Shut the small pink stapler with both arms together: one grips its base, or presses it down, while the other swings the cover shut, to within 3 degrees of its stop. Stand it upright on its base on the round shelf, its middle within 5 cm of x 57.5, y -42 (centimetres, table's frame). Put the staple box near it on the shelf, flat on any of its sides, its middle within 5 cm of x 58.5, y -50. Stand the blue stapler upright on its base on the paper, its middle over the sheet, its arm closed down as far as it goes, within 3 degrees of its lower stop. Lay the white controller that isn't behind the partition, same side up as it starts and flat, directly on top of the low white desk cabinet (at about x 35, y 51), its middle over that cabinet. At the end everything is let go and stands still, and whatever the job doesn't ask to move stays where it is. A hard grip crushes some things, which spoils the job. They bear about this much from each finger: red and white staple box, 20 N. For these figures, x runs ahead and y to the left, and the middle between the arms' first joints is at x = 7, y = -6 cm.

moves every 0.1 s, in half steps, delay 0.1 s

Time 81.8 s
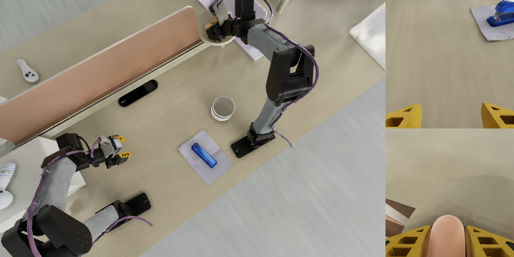C575 R517659404434554551562501579026 L436677280575553539547499412048

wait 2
R500502500
R500506500
R500506500500498500518
R500506500498498499518
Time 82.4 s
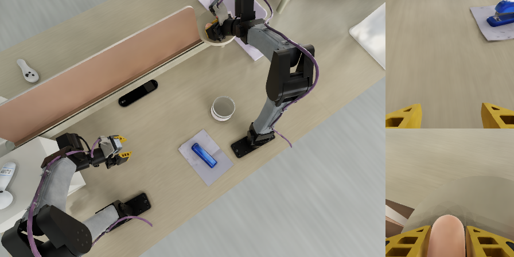C575 R517659404434554552562501579029 L436677280575553539547499412048

R499506497498498499511
R499506497
R501504498
R499504497
R507490492
R513476487
R524452479
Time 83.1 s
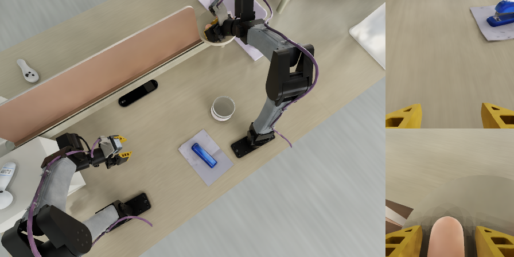C575 R517660405434555551562501579043 L436677280575553539547499412048

R531428472
R533412468
R534402471506498501500
R523414477508496502500
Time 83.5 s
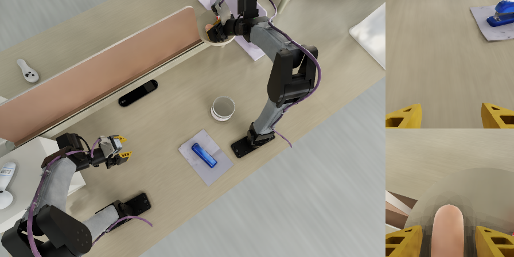C575 R520657402435557550562503578043 L436677280575553539547499412048

R514436480508496502500
R508452484505496503500
R507456485505496503500
R507456488506496501500
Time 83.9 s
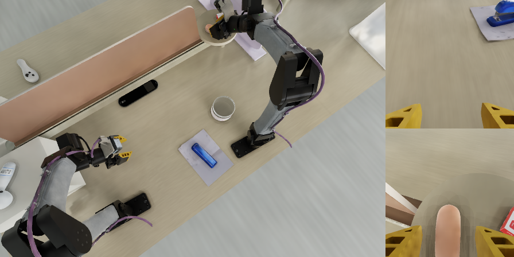C575 R521653401435557550562503578043 L436677280575553539547499412048

R506454490508496502500
R507456492508498502500
R503464495508498502500
R501482498
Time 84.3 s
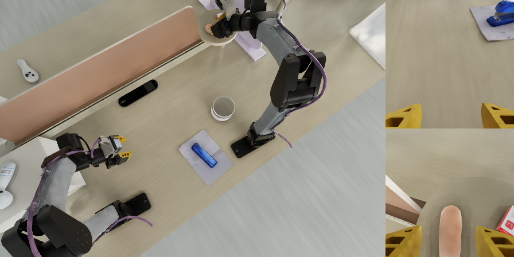C575 R522649400434556550561502579043 L436677280575553539547499412048

hold
R502508501
R502508501
R501508503
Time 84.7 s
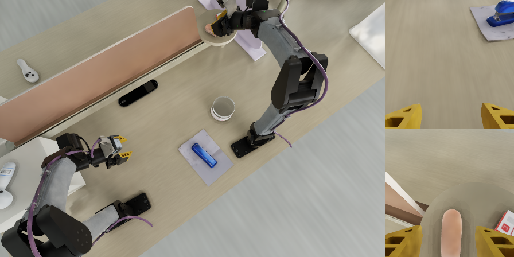C575 R522646399433554551561501579043 L436677280575553539547499412048

R499506502
R499506502
R499506502
R499506502
R499506502
R499506502
R501506503
R499506502
R499506502
R501506503
R501506503
R499506502
R499506502
R501506503
R501504503
R500504500
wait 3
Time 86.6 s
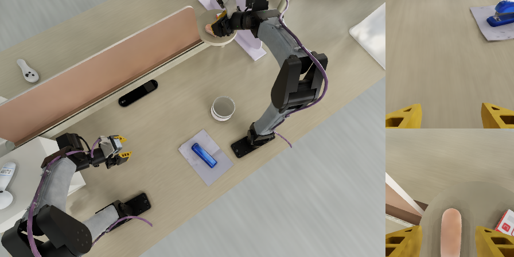C575 R522647400433555550561501579043 L436677280575553539547499412048

hold
hold
hold
hold
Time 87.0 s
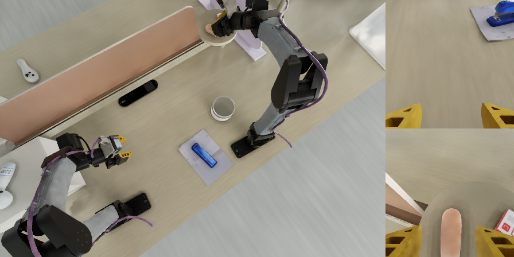C575 R522647400433555550561501579043 L436677280575553539547499412048

done
